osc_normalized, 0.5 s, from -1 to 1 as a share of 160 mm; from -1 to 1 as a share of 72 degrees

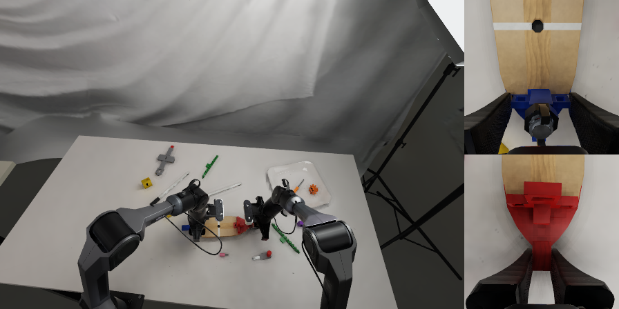R 328 -107 23, -6 36 -93, 99 16 0, 18. L 293 94 48, 0 2 -100, -99 -14 -1, 63. Camera -70 -37 919, 64 3 -77, 9 -100 3

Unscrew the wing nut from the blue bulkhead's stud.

[0.000, 0.000, 0.000, 0.000, 0.000, 0.000, 0.94, 0.012, 0.003, 0.142, 0.001, 0.001, -0.038, 0.07]
